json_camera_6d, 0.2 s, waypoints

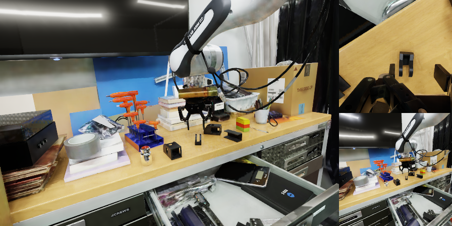R 113 62 701, 10 97 24, -99 7 13, 57. Camera 652, -7 -97 -23
{"arm": {"position": [0.113, 0.062, 0.701], "rotation": [-0.112, 0.252, -0.961, -0.989, 0.066, 0.132], "gripper": 0.057}}

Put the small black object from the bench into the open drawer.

{"arm": {"position": [0.115, 0.065, 0.711], "rotation": [-0.157, 0.235, -0.959, -0.985, 0.033, 0.169], "gripper": 0.056}}
